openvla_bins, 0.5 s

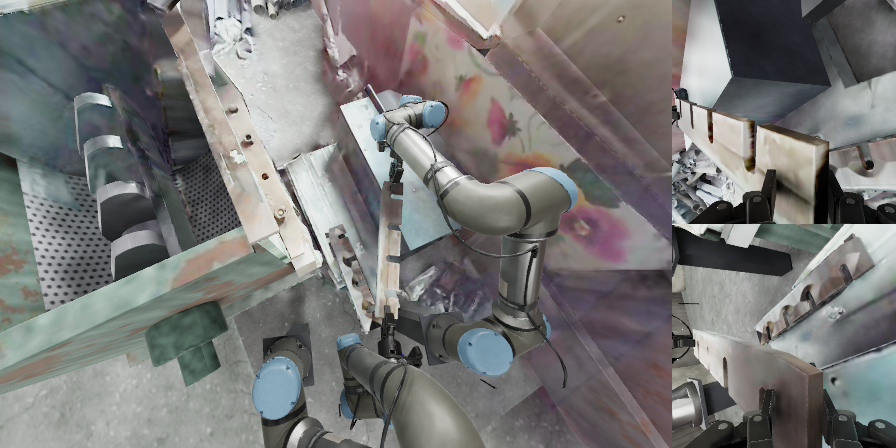R 225 -148 936, -13 90 42, 5 -42 91, 37. L 183 322 850, 9 -61 79, -4 79 62, 41. Camera 895, 6 -27 -96

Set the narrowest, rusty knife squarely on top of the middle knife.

109 134 130 127 125 119 5 124 135 128 128 126 121 7
